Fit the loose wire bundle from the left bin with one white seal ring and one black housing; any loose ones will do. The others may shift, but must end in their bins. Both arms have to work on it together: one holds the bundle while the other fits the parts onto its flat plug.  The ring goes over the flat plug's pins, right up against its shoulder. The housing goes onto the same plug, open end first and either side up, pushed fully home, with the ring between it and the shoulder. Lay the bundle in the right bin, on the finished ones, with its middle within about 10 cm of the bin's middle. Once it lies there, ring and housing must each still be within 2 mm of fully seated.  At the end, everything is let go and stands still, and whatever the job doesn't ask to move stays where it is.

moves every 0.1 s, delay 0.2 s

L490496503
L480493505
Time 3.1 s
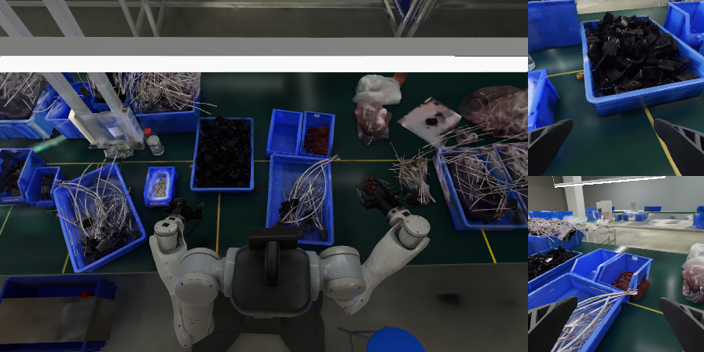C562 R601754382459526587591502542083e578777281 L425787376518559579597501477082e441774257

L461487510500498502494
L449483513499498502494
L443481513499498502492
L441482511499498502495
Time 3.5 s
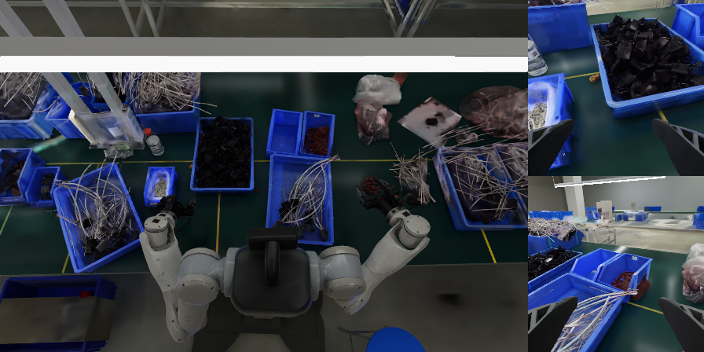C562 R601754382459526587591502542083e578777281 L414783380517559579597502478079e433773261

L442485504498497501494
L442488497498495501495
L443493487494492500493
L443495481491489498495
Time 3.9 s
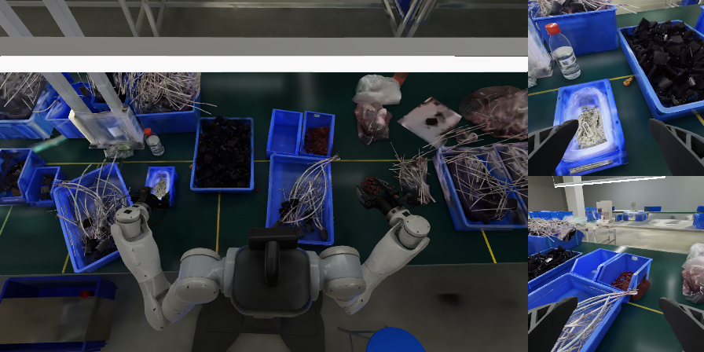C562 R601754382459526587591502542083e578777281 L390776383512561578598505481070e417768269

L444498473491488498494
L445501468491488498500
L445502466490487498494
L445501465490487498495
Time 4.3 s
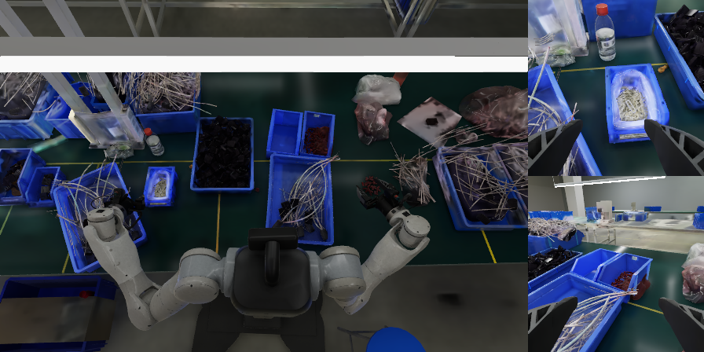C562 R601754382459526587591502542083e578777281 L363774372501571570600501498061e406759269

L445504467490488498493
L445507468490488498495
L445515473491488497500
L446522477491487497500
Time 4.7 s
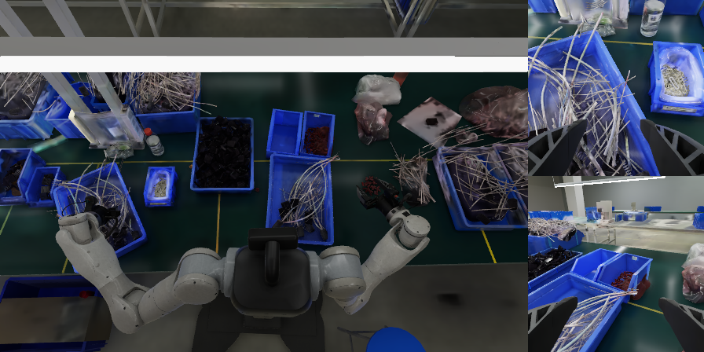C562 R601754382459526587591502542083e578777281 L343775360492579560599500514054e399751268

L451526482491488498500
L457525486492490498500e485480520
L469519490494493498500
L479514492496495499500
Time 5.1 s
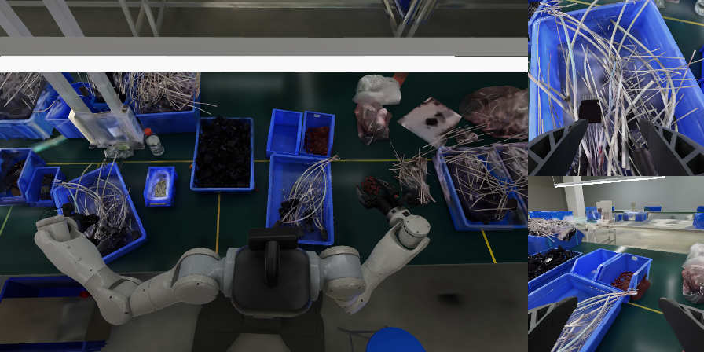C562 R601754382459526587591502542083e578777281 L322783352485587548595500530053e393743274

L490507497498498499500
L497502499
hold
hold
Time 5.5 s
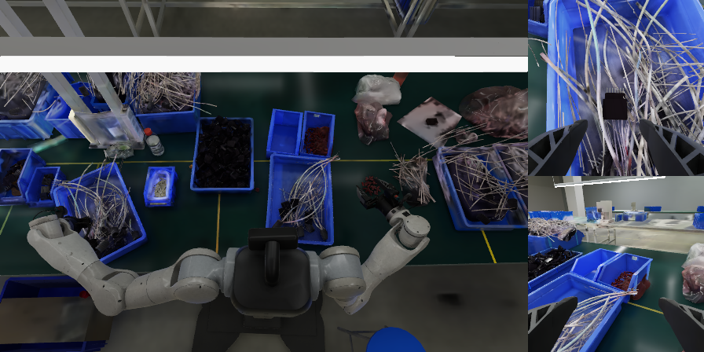C562 R601754382459526587591502542083e578777281 L314788350484589542593500536053e390738279

hold
L500509502
L498518504
L497526505
L498529507
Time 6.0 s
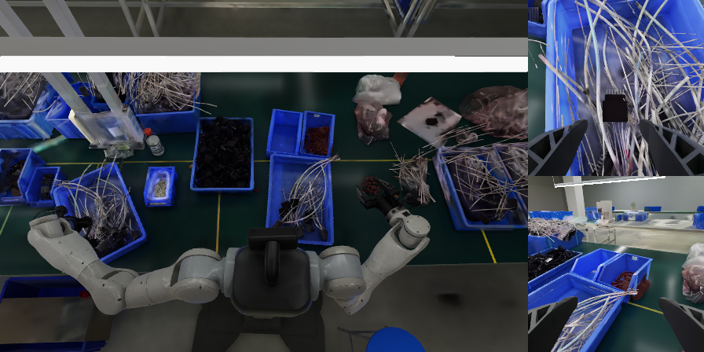C562 R601754382459526587591502542083e578777281 L314790351484589543594500535053e390739280

L498525507
L498520507
L498513506
L499510504
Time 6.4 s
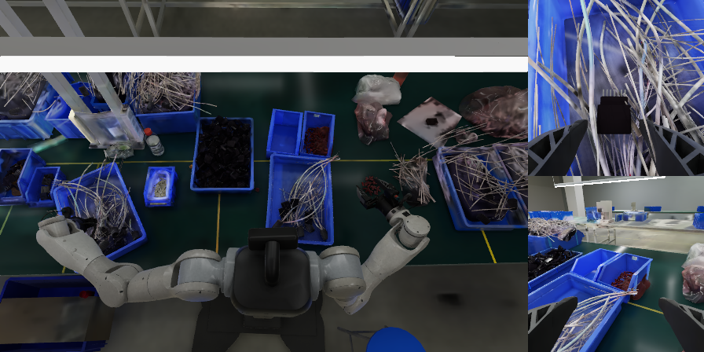C562 R601754382459526587591502542083e578777281 L313800354484589542594500535053e390741285

L499506501
L500503499
L500503499500501500460
L500503499500501500460
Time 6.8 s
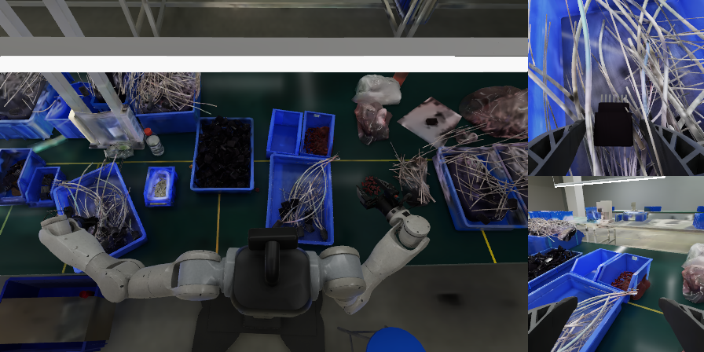C562 R601754382459526587591502542083e578777281 L312803355484589543594500535053e390741288

L501501499499500500460
L501501499499500500460
L500501499500500500460
hold
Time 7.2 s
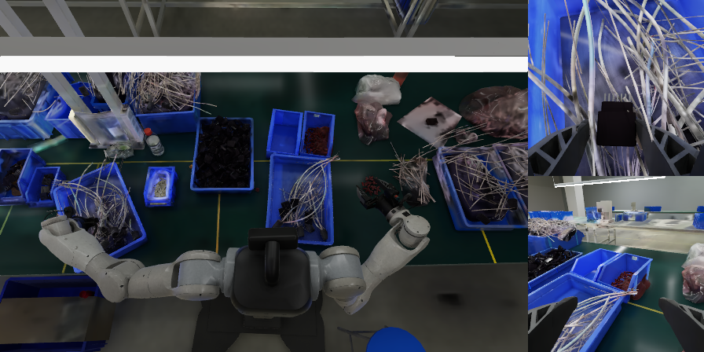C562 R601754382459526587591502542083e578777281 L312803355484589543594500535042e390741288

hold
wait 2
R496499501497498502500 L501494500501501500490
R492499503495497504500 L503486501501502499490
R486497505490494507500 L505471505502505498490
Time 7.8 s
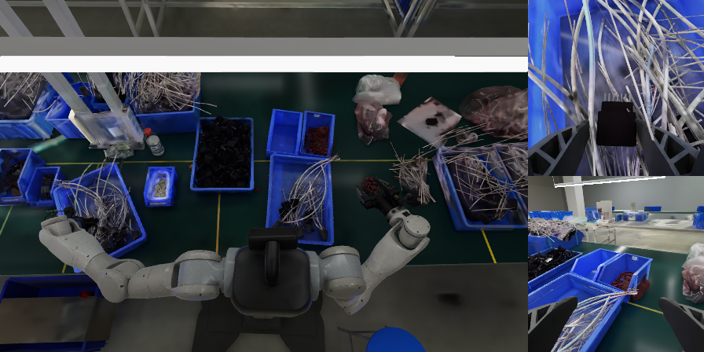C562 R601754382459527587591503542083e579776281 L312803355485589543594500534042e390741288

R480496507486492510500e538482496 L505457507504506499490
R478494508485490510495e543477498 L507452509505507499490
R477500507482489511495 L512453511505508498490
R476498508482490512495 L518457516505509498490
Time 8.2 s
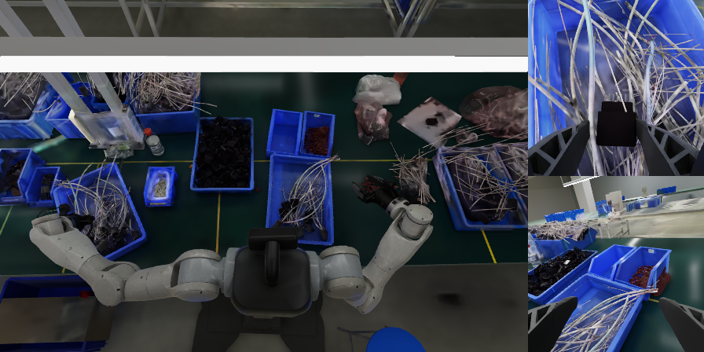C562 R595751384447534578585521548082e590771281 L315792356491588547596495528042e388737285

R476503507480490511500 L525464521505510497490
R473504506477489513500e556427502 L533473529506511496490
R471504507476488513500e545429517 L538478534508512496490
R470505507477489512495e532439527 L544485538508513496490
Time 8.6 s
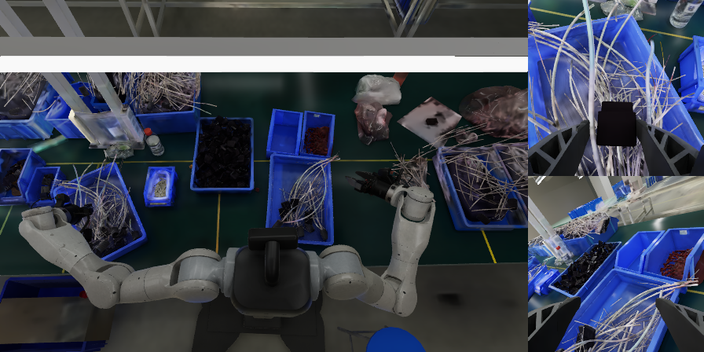C562 R585748387431538561572546553077e611752279 L324776363502584553598489515042e387732283

R472505505480490511495 L547488540507513496490e499498502
R469502504483492510495 L549488540507513496490e498495504
R467500505485493508500 L546489538506513497490
R463501504492499503500e506463516 L548490538507513496490
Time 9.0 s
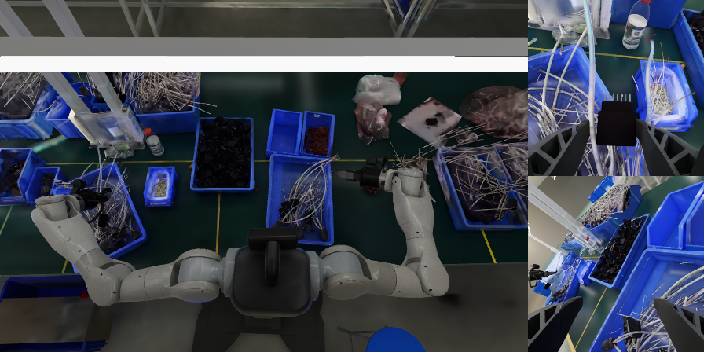C562 R571748390415537537551573545072e624728288 L343771378518577561598481495042e387733285

R460500504497505498500e505463504 L548488538508513496490
R454504497497505496495 L550489536508513496490
R451505495497505496495 L551490533507512496490e502502514
R447502495498505497500e497521505 L553492530504508499490e502505509
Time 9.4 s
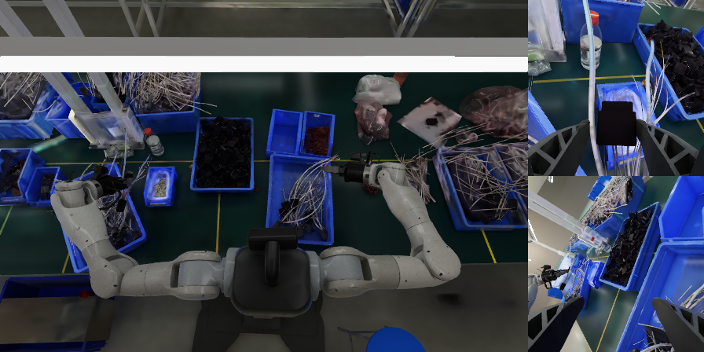C562 R556748392414538535550579535069e626717294 L363768394535569563594476475042e387734290

R444498496500505498500 L552494527500503503490
R442498495500505498500 L557494525497499504490
R442498495500505498500 L558494523495497506490
R442498495499504498494 L560494520495497508490
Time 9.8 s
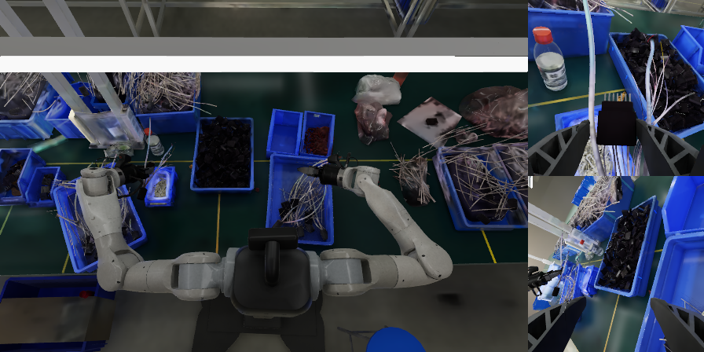C562 R535750392421544543558577527066e624725298 L384766405539568562592476469042e389736294

R442497495499504498494 L560499516492495510490e486448511
R442497495500505498495 L569503514490494510490e493457524
R442498494500505498500 L571504513489492510490e501467536
R442499494499504498500 L573503512489492511490e509481547
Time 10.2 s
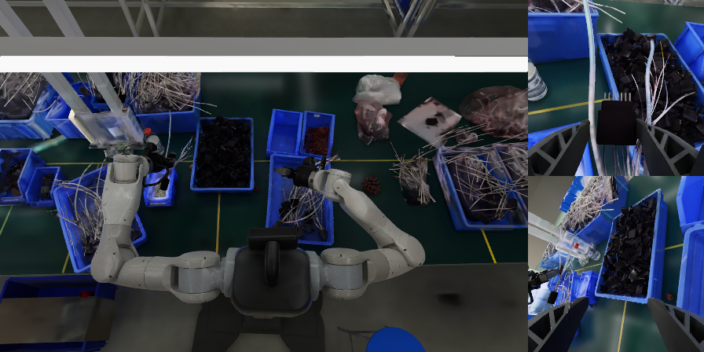C562 R512751392428549549564575519061e614742310 L405764414531574560595481474042e387728299

R443499495499504497500 L577502513489492512490e519493559
R444500496499505497495 L581501514489493513490e528497567
R445500496499505497495e441515534 L582499515489494513490e537496573
R452501496499504497500e448508527 L574498513490495512490e540492567
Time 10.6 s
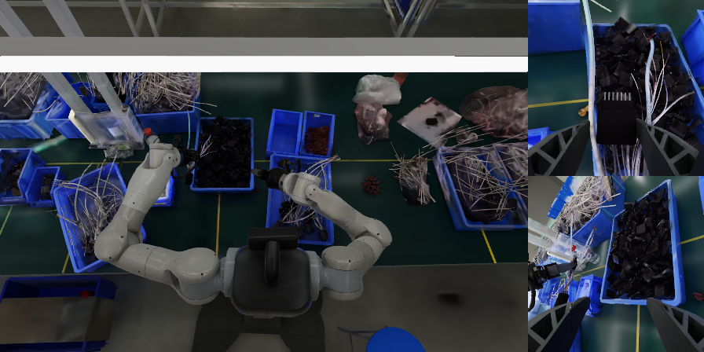C562 R490751391435553555568572512058e595753327 L427766420519582555598487486041e390723313

R459501497499504498500 L561497511493495510490e539487556
R472501499500503499500 L535496509497497505490
R480501498500501499500 L514498507498498503490
R492501500 L506499503
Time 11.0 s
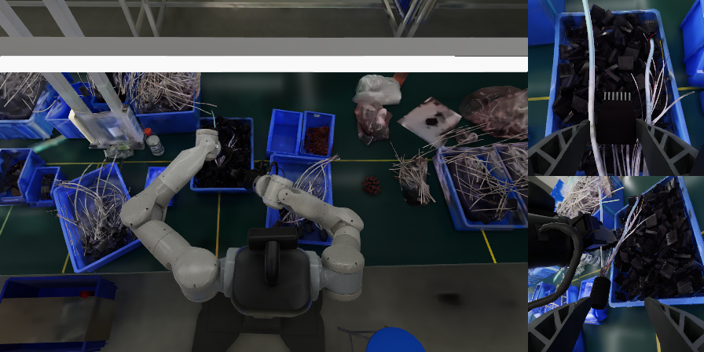C562 R471752390441555559571570506055e576757338 L453766425504589546600499493041e404721335

R497500500e500495505 L502499501e500492502
Re503495503 L498498500e498492499
L498498500
hold
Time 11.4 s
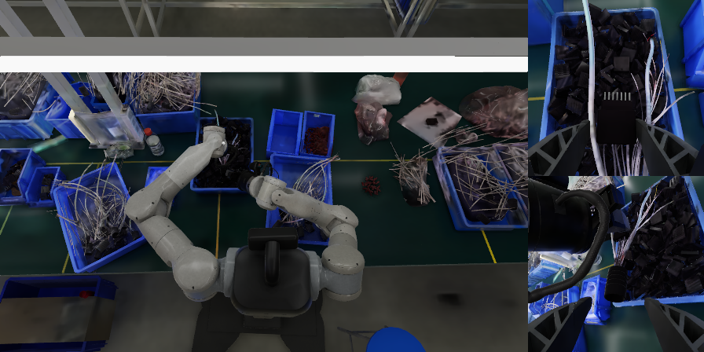C562 R468752389442556559572569505055e572756340 L456766426502590544600501494041e407719338

hold
L499498500
hold
hold
hold
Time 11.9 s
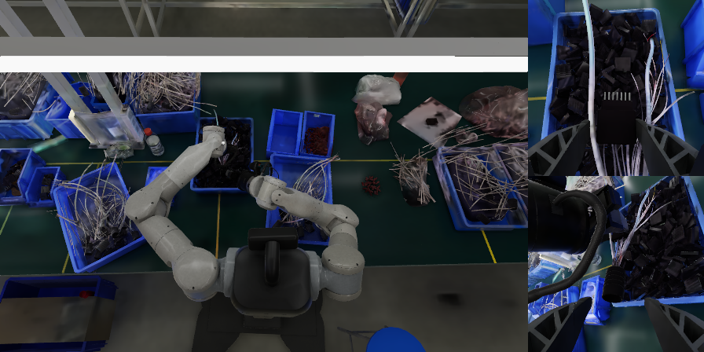C562 R468752389442556559572569505055e572755340 L456766426502590544600501495041e407718338

hold
R494504505500501500500
R487508509500502500500
R483512512
R482513514500501500500
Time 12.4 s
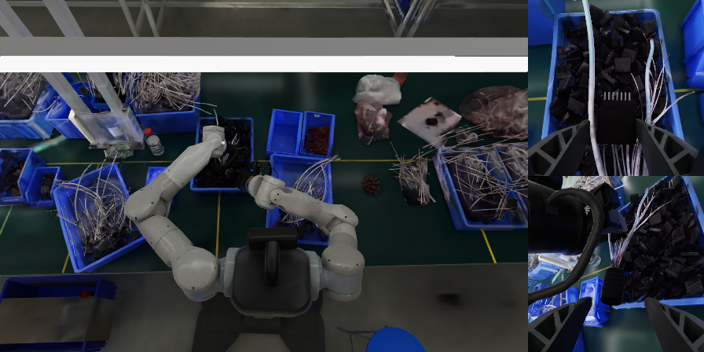C562 R466753391443556560572569504055e571755341 L456766426502590544600500495041e407718338

R486513514
R487511511e492496505
R491508509e496495505
R494505506
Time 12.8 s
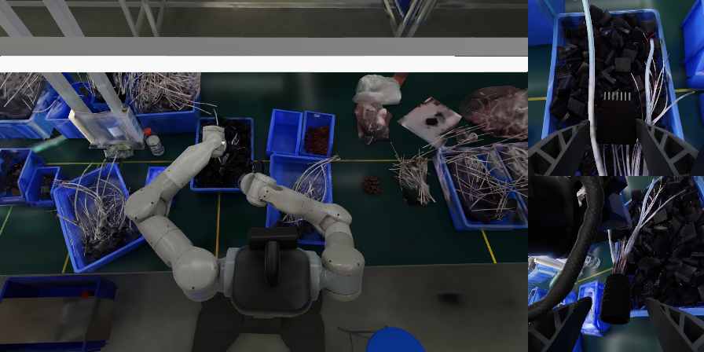C562 R460759396443556560572569503055e566756342 L456766426502590544600501495041e407718338

R496502502
R498501500
R498499499501500500460
R499499500501500500460
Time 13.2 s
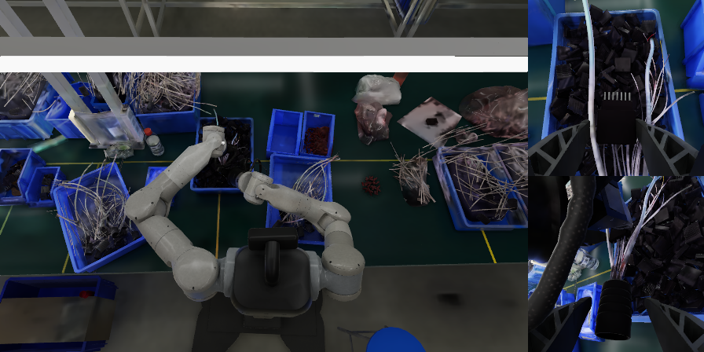C562 R458761399444556561572569503055e565755343 L456766426502590544600501495041e407718338

R499499499500500500460
R499499499500500500470
R499499499500500500470
R499499500500500500470
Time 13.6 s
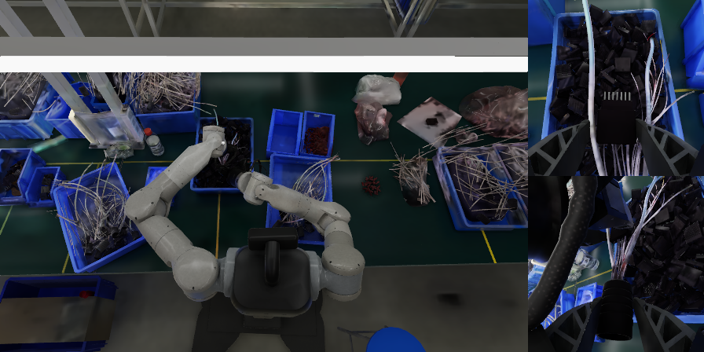C562 R458761399444556561572569503031e565755343 L456766426502590544600500495041e407718338

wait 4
L500500500500500500514
L500500500500500500512
L500500500500500500509
Le499493500
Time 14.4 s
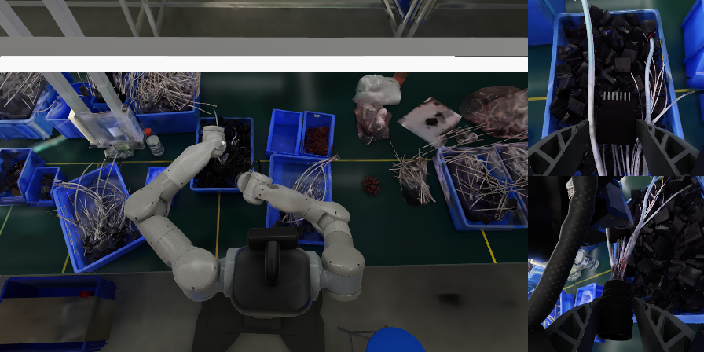C562 R458761399444556561572569503030e564755343 L456766426501589545600501495051e406718338

Le499493500
hold
L501490494
R500501500 L500480489
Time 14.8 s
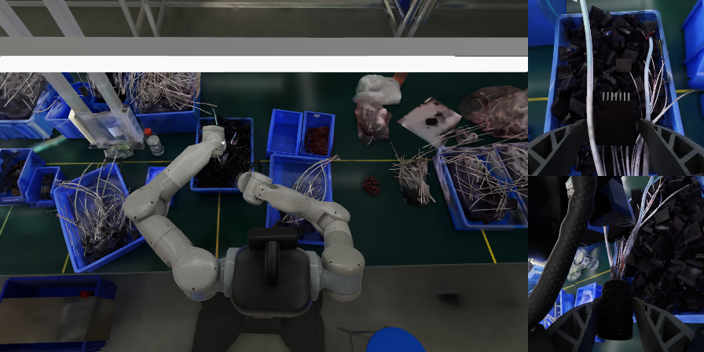C562 R458761399444556561572569503030e564755343 L456766426501589545600501495051e406716338

R503501501503498499490 L497468485500503500500
R506501502505496497490 L490461482500505501500e486469486
R512503503508493495490 L477474488498517503500e482465479
R515501504512491494490 L461491491495528506500
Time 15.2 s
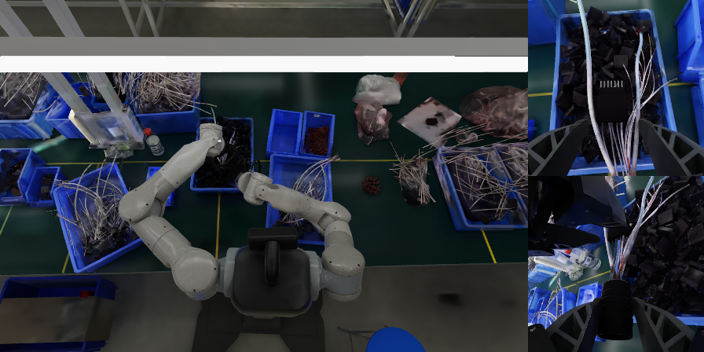C562 R458760399443555561573568507030e566754343 L455757420504590543600500492051e404711336

R512503503507495496490 L472501496496516504500
R513502502510492495490 L460499494495524506492e512417476
R518502503517486492490 L443501492493532507493e510440479
R525504506519485490490 L433503487489541509492e514450485
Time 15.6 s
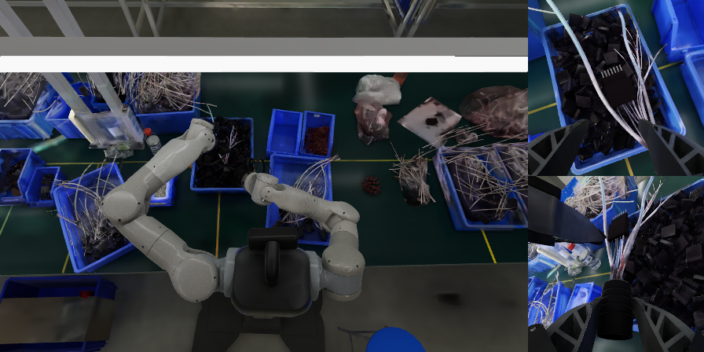C562 R462760400439550561575561525030e574752342 L452753418512592538594503466050e401693330

R524503505519485490490 L423506481486548511495e518458492
R525503505519485490490 L413511473483556514493e519468500
R524504505519485490490 L402516463479562518495e519479508
R525504506519485490490e527486488 L395525453478566523494e515490510
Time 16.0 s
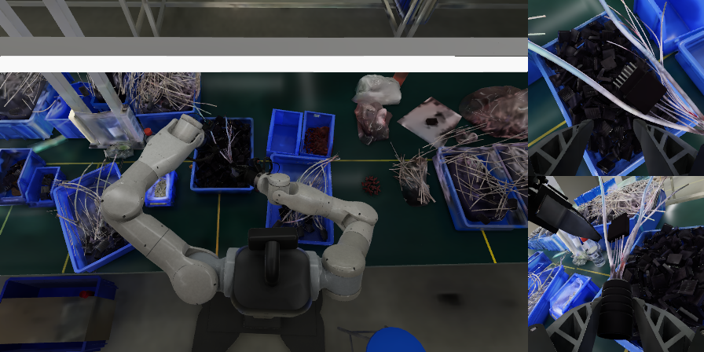C562 R471760401430541559572540557030e588746339 L446753423521590537582505442040e404682328

R525504506519485490490e525486488 L390532446479567526500e510501512
R526504508518486490490 L393539444483563527495e501508507
R525504507519486490490 L407540454489554524500e494513502
R525503508519486490490 L433540468496545516495
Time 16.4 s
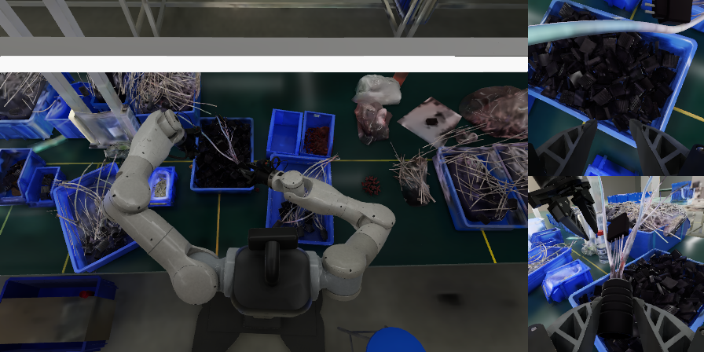C562 R479760403422535552558510581030e600739335 L426760418523596517531509405033e407681330

R526504507519486490490 L455538480500536509500
R526502509519486491490 L464537484501533506495
R526504508519485490490 L464537483501532506500
R526503508519486490490 L463537483501532507500
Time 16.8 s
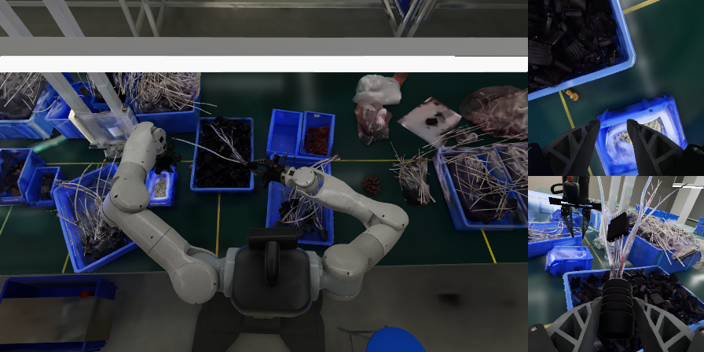C562 R488760404415532542536477590030e607732332 L402777408508600504464506407027e403687330

R525503508518486491490e505496495 L464537483501532507500e485522490
R522503508516488492490e503499496 L467534484501529506495e485523489
R520502508513491494490 L471529486501525505495
R514502505509493496490 L479519490501518504500
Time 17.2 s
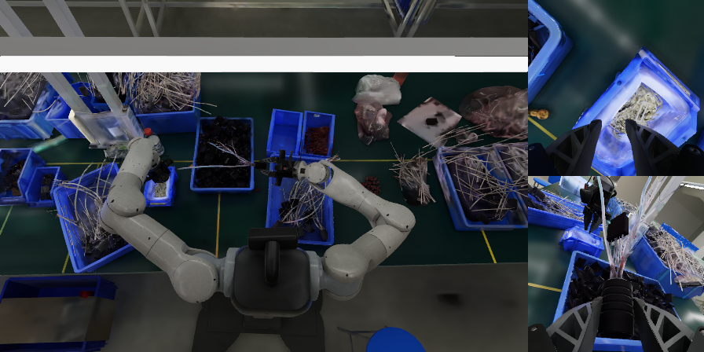C562 R498761406411534530508446584030e609728330 L387795402500600506420503441022e398695327

R511501505507496497490 L483514491500512503500
R506502503503499498490 L490505495500506502500
R504501502 L493500496
R502501501 L495498498
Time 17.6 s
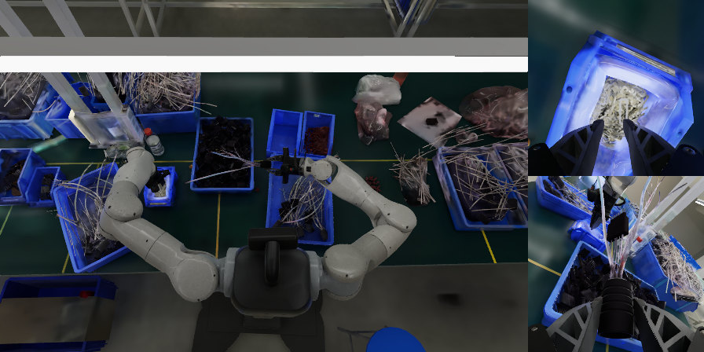C562 R502761407410535527499437578030e610728330 L382801400497600508409501458020e396700326

R502501501 L495498497
R502501501 L494498497
R502501501 L494498497
R502501500 L495500497
L497500498
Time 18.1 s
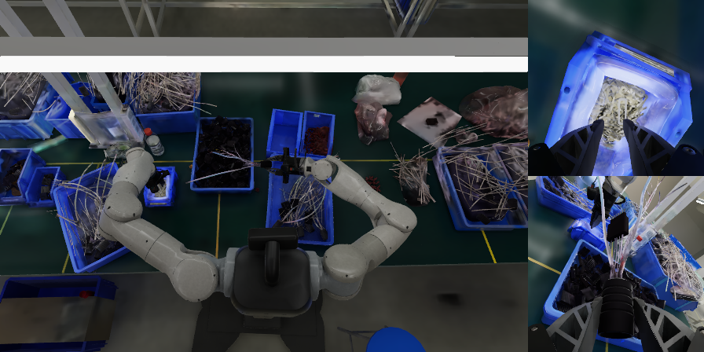C562 R502761407410536527499437578030e610728330 L382801400497600508409501458020e396700325

L498500499
hold
hold
hold
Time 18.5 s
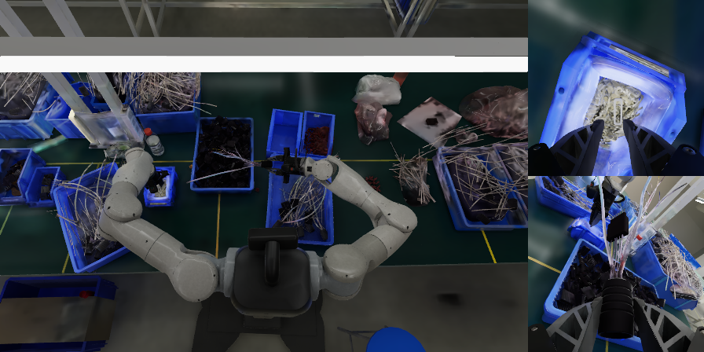C562 R503762408411536527499437578030e610728330 L381801399497600508409500458020e396700325

L499502500
L499504500
L500505501
L500504502
L500504502
L500504502e505497507
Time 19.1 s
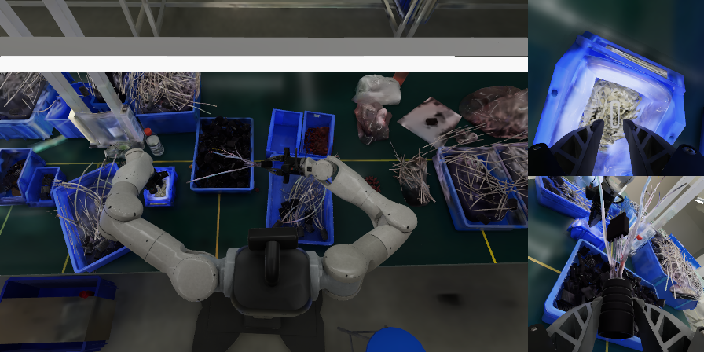C562 R503762408411536527499437578030e610728330 L380803399496600507409500458020e396700326

L500504502500499500500e506497508
L498503502
L499504502
L500505501
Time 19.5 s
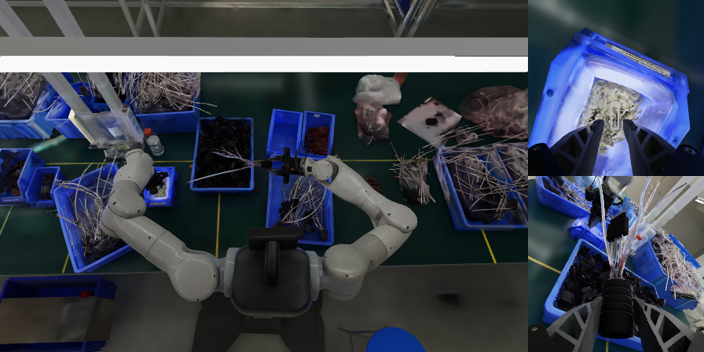C562 R503762408411536527499438578030e610728330 L379804399496600507410500457020e397700328

L500505502
L500504502
L500504502
L500505502e506498508
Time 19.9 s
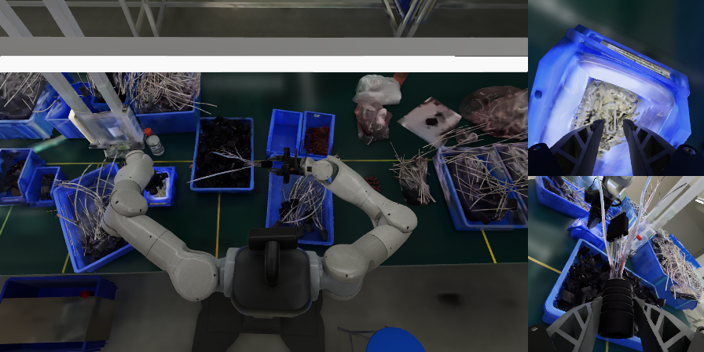C562 R503762408411536527499438578030e610728330 L378806399496600507410499457020e398701329

L501505503e507498509
L499503502
L500504501
L501505501
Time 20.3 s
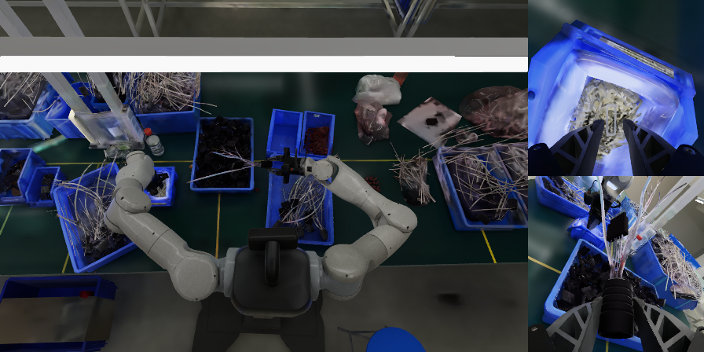C562 R503762408411536527499438578030e610728330 L378808400496600507410500457020e400701331

L501505502
L501504502
L502503502
L502503502
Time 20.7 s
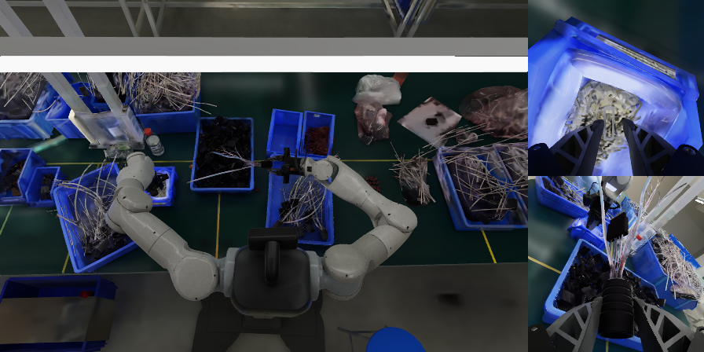C562 R503762408411536527499438578030e610728330 L378810399496600507410499457020e400702332

L502504502e506499507
L500500500
L500500500
hold
